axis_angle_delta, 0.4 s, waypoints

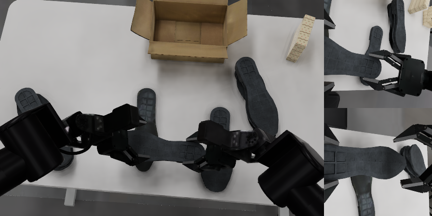R 407 -25 121, 0 70 -72, 100 -1 0, 54. L 407 91 162, 19 -68 -71, -96 -26 0, 80. Camera 142 6 1094, 36 5 -93, 15 -99 0

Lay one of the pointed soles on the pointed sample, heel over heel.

right position: 0.0 0.0 0.0; gripper: 2.6
left position: -0.3 -3.2 0.2; rotation: -0.02 0.01 -1.00 12.4; gripper: 8.0
